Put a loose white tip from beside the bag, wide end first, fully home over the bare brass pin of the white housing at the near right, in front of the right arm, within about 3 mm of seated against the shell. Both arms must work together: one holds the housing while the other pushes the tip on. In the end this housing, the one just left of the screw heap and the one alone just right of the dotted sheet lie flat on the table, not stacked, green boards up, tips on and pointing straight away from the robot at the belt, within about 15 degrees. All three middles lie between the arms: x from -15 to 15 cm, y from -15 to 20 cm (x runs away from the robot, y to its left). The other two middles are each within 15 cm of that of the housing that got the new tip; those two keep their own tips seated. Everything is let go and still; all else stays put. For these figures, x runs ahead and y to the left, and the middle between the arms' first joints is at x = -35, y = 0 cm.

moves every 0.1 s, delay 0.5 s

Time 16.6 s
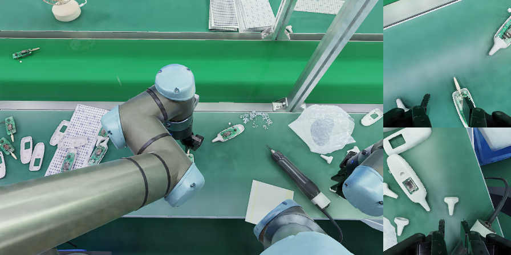C564 R604681294500600500464500407026 L500680326500600500585500447049

L510501503500505500500
L505500501
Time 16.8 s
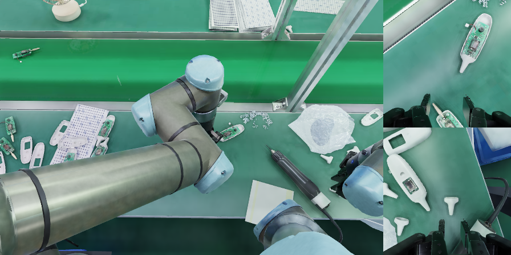C564 R604681294500600500464500407026 L514680332500600500568500427049

hold
hold
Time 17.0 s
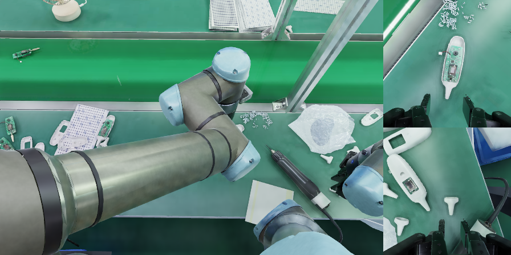C564 R604681294500600500464500407026 L525680336500600500551500414049

hold
R501502500 L502502500
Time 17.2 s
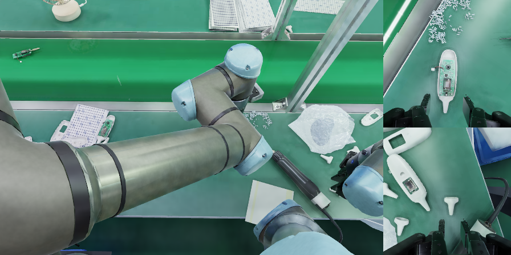C564 R604681294500600500464500407026 L528680337500600500547500412049

R503504499 L503504501
R507512497 L507513504
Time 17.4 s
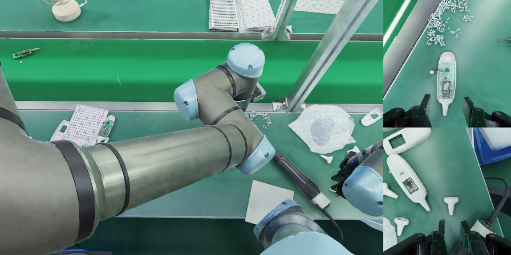C564 R604681294500600500464500407026 L528680337500600500547500412049

R509519496 L509521506
R508524496 L508527505
R505525498 L506528503
R503519499 L503522501
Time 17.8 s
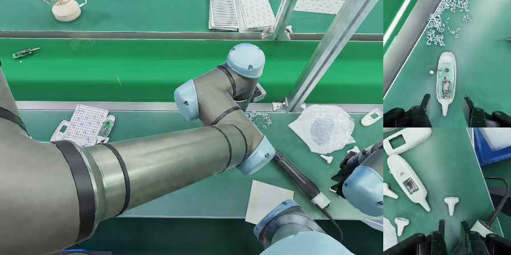C564 R605682294500600500464500407026 L528681338500600500547500412049

R501514499 L501517500
R500506500 L499508500
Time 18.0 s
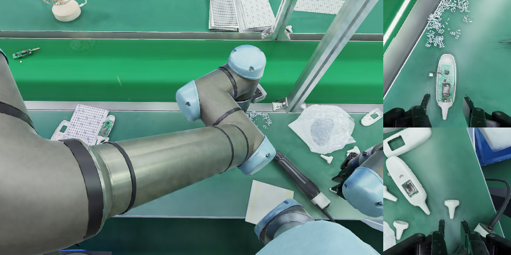C564 R606685293500600500464500407026 L530684338500600500547500412049

R499503500 L499504500
R500500500500500500475 L499501499500500500460
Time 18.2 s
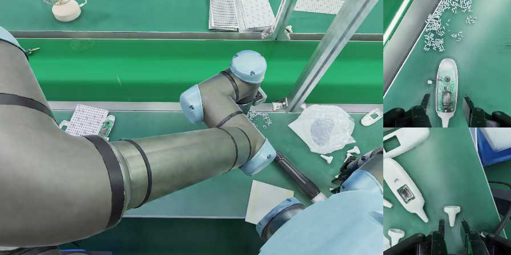C564 R607690293500600500464500407026 L531690339500600500547500412049

R500499500500500500475 L499500500500500500460
R500499500500500500475 L500500500500500500460
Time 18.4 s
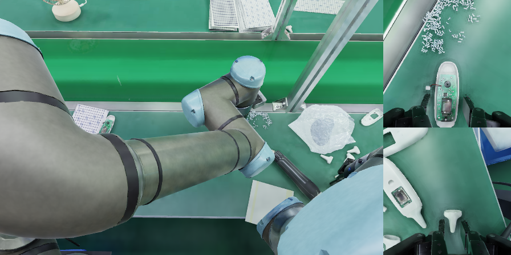C564 R607692293500600500464500407026 L531692339500600500547500412049

R499500500500500500489 L500499500500500500465
R500500500500500500489 L500499500500500500465
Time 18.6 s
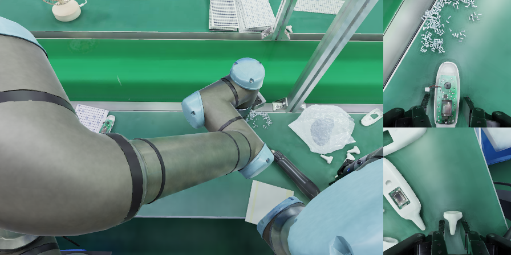C564 R607693293500600500464500407026 L531693339500600500547500412049

R500500500500500500489 L501499500500500500465
hold
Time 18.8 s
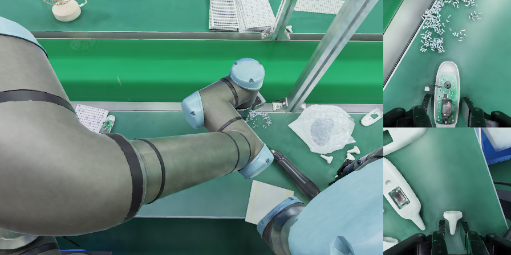C564 R607693293500600500464500407012 L531693339500600500547500412035

hold
hold
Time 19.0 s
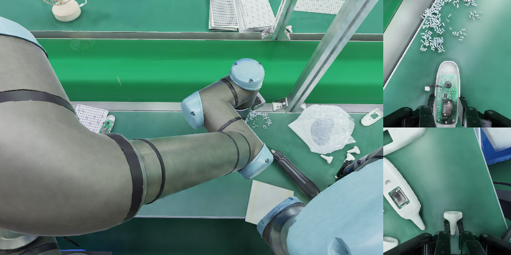C564 R607693293500600500464500407012 L531693339500600500547500412035

hold
R500496500 L500497500
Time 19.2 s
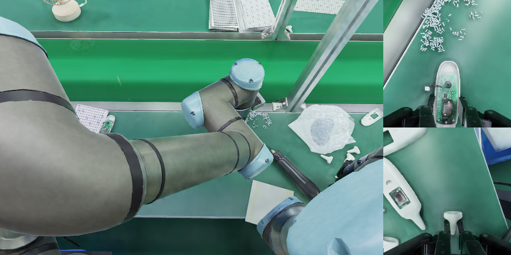C564 R607693293500600500464500407012 L531693339500600500547500412035

R500491500 L500493500
R501478501 L500485500500501500490
R501469501 L500478499500503500490
R501463501 L499478493500516500490
R500464500 L499482488500528500490
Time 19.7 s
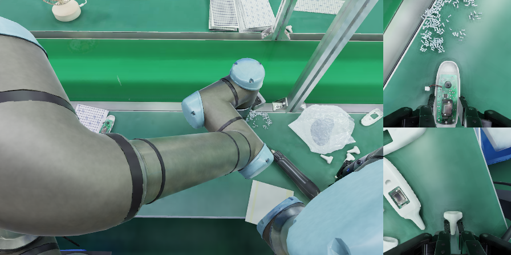C564 R607692293500600500464500407012 L531692339500600500547500412035

R500475500 L498492480500545500490
R500485500 L497497477500553500490
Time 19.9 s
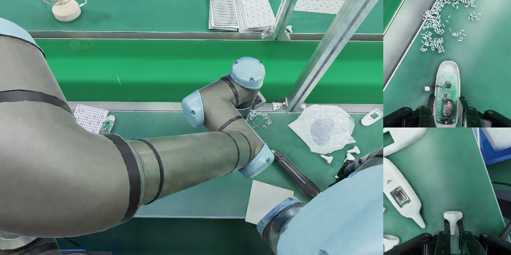C564 R607690293500600500464500407012 L531691339500600500547500412035

R500496500 L496501473500560500490
R500498500 L496500474500561500490
